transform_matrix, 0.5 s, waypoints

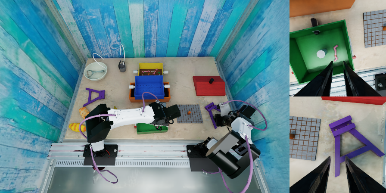R 194 -409 52, 50 5 -86, 10 -99 0, 32. L 164 -47 90, 29 -10 -95, -14 -99 6, 24. Camera -108 22 852, 49 3 -87, 1 -100 -2
right matrix: 0.860 0.102 0.500 0.194 0.087 -0.995 0.054 -0.409 0.503 -0.003 -0.864 0.052; gripper: 0.032
left matrix: 0.947 -0.141 0.288 0.164 -0.117 -0.988 -0.100 -0.047 0.299 0.061 -0.952 0.090; gripper: 0.024

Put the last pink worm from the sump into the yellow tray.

right matrix: 0.860 0.102 0.499 0.194 0.086 -0.995 0.054 -0.409 0.502 -0.004 -0.865 0.051
left matrix: 0.956 -0.150 0.254 0.159 -0.143 -0.989 -0.045 -0.041 0.258 0.007 -0.966 0.060
